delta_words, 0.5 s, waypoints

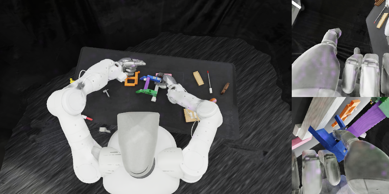R 61 1229 511, -75 62 23, -33 -4 -94, 9, tips -39 -87 194, -40 -102 194, -24 -78 98, -3 -82 92, 18 -87 80. L -23 961 497, 99 12 -8, -7 87 49, 55, tips -51 61 200, -50 127 200, -25 75 101, -5 78 96, 15 80 86. Camera 1288, -1 96 30, 100 1 0

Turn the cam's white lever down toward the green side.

R tipaway 0 close 9t500501500i500500500r500500500 L right 12 down 138 away 14 tipaway 23 cw 2 tipleft 3 open 3i500500500l500500500
